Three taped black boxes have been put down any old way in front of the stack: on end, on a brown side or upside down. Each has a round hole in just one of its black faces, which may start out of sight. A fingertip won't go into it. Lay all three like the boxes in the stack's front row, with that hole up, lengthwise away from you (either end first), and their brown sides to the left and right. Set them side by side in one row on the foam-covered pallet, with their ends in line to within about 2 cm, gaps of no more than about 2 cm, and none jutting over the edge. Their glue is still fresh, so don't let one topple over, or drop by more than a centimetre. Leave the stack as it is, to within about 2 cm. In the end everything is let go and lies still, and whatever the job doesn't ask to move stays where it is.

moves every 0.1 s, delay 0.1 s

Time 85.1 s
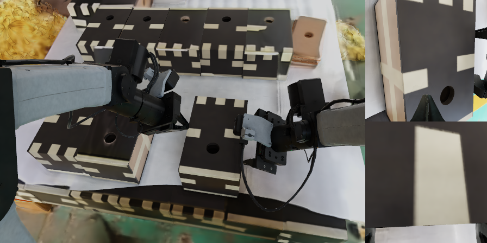C553 R519649339440573534520473594090 L489626340557580517582445483000

R436497499498495506500 L491492509
R438496501498495506500 L491490510503500501500
R439494503499496506500 L491489511503500501500
R444493502500495505500 L492490511503500501500
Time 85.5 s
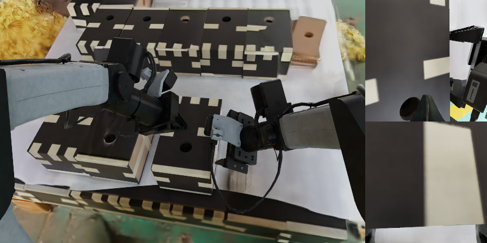C553 R503649341440573532519475595090 L488624340557580516582445483000

R459493499500496505500 L493492510503500501500
R472493497501496505500 L494494510503500501500
R481494496500496505500 L494496510503500502500
R483495496501496505500 L494497510503500502500
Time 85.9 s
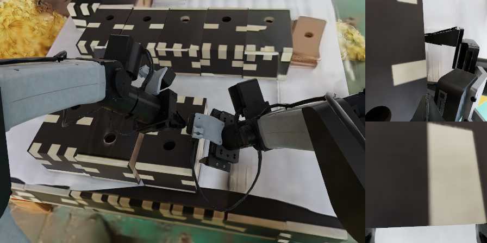C553 R497649342439573531519475595090 L488623340557580517582445483000

R483495496501496505500 L494497510
R483495496501496505500 L494497510
R485496495500496504500 L494498508
R488496494499496503500 L495501505
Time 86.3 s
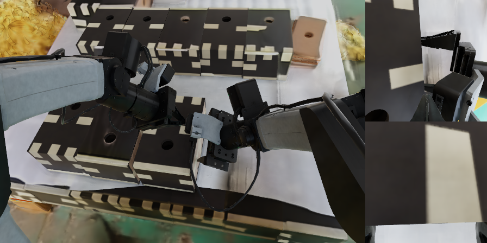C553 R496648342438572532519474595090 L487622342557580519582446481000

R490497495500496503500 L497503502
R492498496500496502500 L498504501
R495498497500497502500 L499504500
R497499498 L499503500
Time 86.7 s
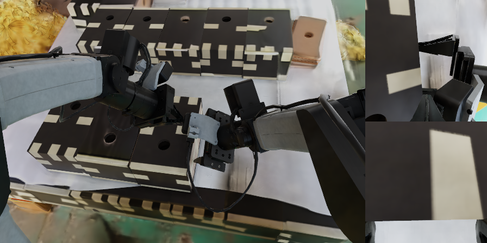C553 R493648342436570530518475595090 L486622342556580519582447481000

L500503500
L500503500
L500503499
L500503499
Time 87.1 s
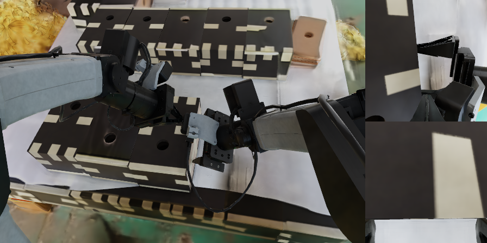C553 R493647341435570530518476595090 L486622343556580519583447481000

L500503499
L500502499
hold
hold
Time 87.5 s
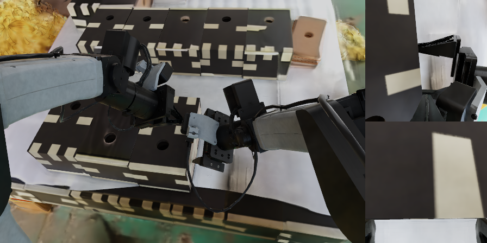C553 R493647341435570530518476595090 L486622342556581519583447481000

hold
R510501497 L498496500
R520501495 L495491501
R533497490 L490483502500500499514
R545494486 L487474504502500499510
R552482488501503498500 L487470504503501499535
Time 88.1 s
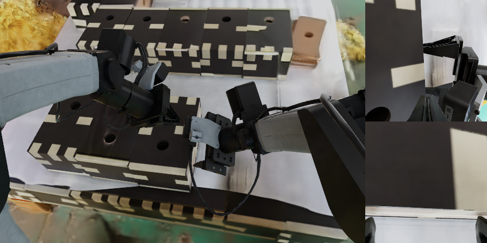C553 R495649336432569525513478597090 L483621342555582516584447485011

R556470494503504497500 L488467504505502498528
R549468497504504496500 L491467505506503497514
R546468495504504496500 L491467504506503497530
R546470491502505496500 L492468502506503497530
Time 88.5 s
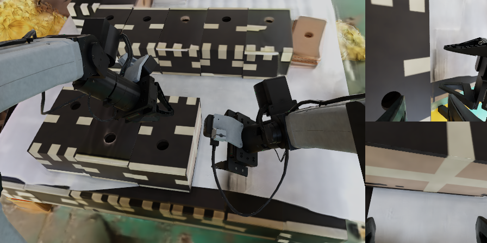C553 R506640334431568525513477597090 L478615342554583515584447486054

R547471491502505496500 L492469502506502497514
R539479496503505496500 L496473502506502498500
R535483495502505495500 L497476502506502498530
R534487492500505495500 L498478501505502498530
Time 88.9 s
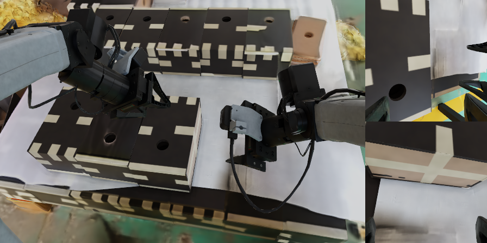C553 R512632332430567526513476596090 L475611343554582516584447485083

R535485493500505495500 L497477501505502498514
R535485495501506495500 L498477502505502497500
R531487496502506495500 L499478502506502497500
R528489498502505495500 L500481501505502497500
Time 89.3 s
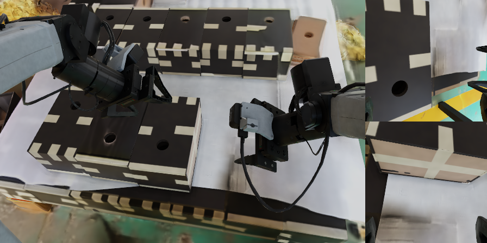C553 R517627330431567526513476596090 L473609343555582516584447485097

R527492496500506496500 L501482500505502498500
R528493497500506496500 L501481501505501498500
R528492498501506495500 L500481501505501498500
R528491498501506495500 L500481501505501498500
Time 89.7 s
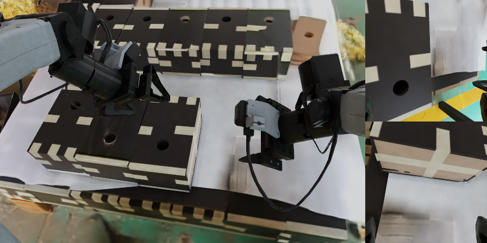C553 R519625329430567525512476596090 L472608343555582516584447485097

R527491499501506495500 L500481501505501498500
R525493500501506495500 L502482500504501498500
R523494501501506495500 L502483500504501498500
R521495501501506495500 L502484500505501498500
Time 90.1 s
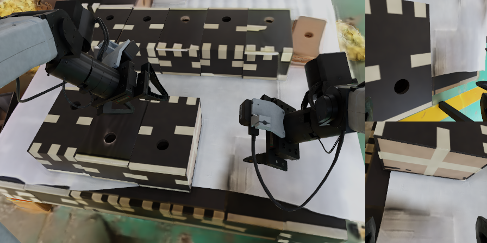C553 R520625328430567525512477596090 L471607343555582516584447485097

R521495502501506495500 L502484500505501498500
R521495502501506495500 L503485500504501498500
R522494502502506495500 L503487500503501498500
R519496502502505496500 L502493500
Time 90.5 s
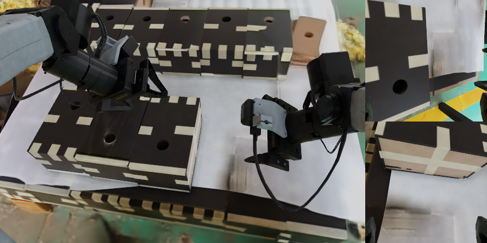C553 R522623329431567527514476596090 L472604343556581518583447483097

R512502499500504496500 L501497500
R506507497498502497500
R503508496497501498500
R501505498
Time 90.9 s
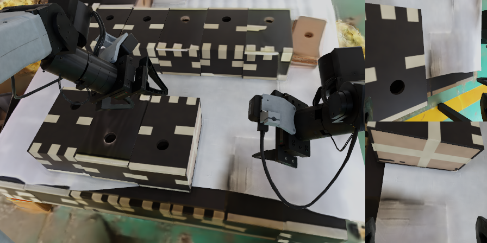C553 R525622329434569530516474595090 L472603343556581518582446482097

R500503499
R500503499
R500502499
R500502499
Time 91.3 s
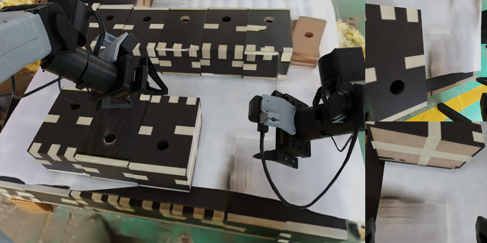C553 R525623329435570530516474595090 L472603343556581518582446482097

R500502499
hold
hold
hold
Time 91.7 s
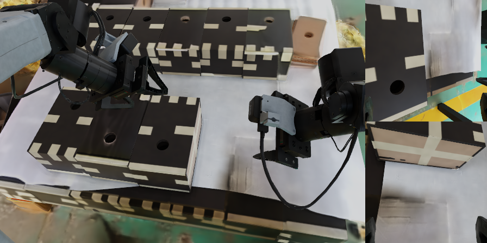C553 R525623329435570530516474595090 L472603343556581518582446482097

hold
hold
hold
hold
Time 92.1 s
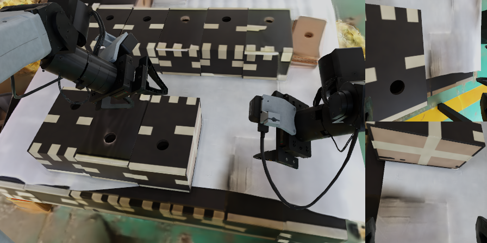C553 R526623329435570530516474595090 L472603343556581518582446482097

hold
hold
hold
hold
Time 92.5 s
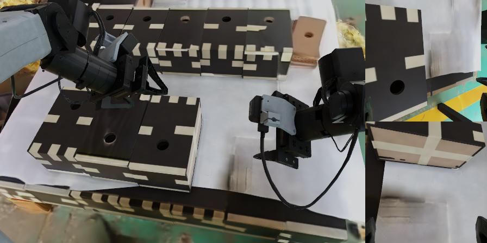C553 R526623329435570530516474595090 L472603343556581518582446482097

done
